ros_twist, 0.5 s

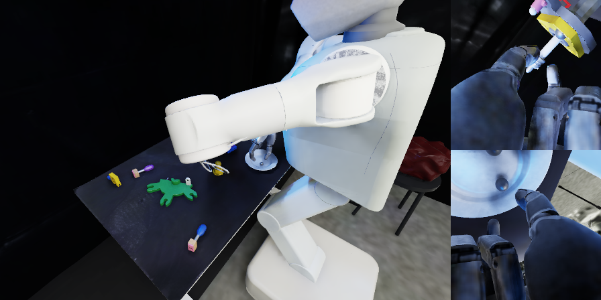R 242 43 49, -20 17 -96, -66 -75 0, 37, tips -49 -71 202, -47 -120 202, -26 -75 100, -5 -78 93, 13 -85 83. L 481 50 193, 23 -84 -49, 97 25 2, 19, tips -42 81 194, -41 108 194, -25 77 99, -4 79 94, 15 84 84. Camera -80 660 622, 51 -60 -62, -77 -64 0

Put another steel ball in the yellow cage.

right_twist: {linear: {x: -0.004, y: -0.008, z: -0.011}, angular: {x: 0.00, y: 0.00, z: 0.00}}
right_gripper: {position: 0.036}
right_thumb: {thumb_x: 0.000, thumb_y: 0.000, thumb_z: 0.000}
right_index: {index_x: 0.000, index_y: 0.000, index_z: 0.000}
right_middle: {middle_x: 0.000, middle_y: 0.000, middle_z: 0.000}
right_ring: {ring_x: 0.000, ring_y: 0.000, ring_z: 0.000}
right_little: {little_x: 0.000, little_y: 0.000, little_z: 0.000}
left_twist: {linear: {x: 0.000, y: 0.000, z: 0.000}, angular: {x: 0.00, y: 0.00, z: 0.00}}
left_gripper: {position: 0.021}
left_thumb: {thumb_x: 0.000, thumb_y: 0.000, thumb_z: 0.000}
left_index: {index_x: 0.000, index_y: 0.000, index_z: 0.000}
left_middle: {middle_x: 0.000, middle_y: 0.000, middle_z: 0.000}
left_ring: {ring_x: 0.000, ring_y: 0.000, ring_z: 0.000}
left_little: {little_x: 0.000, little_y: 0.000, little_z: 0.000}
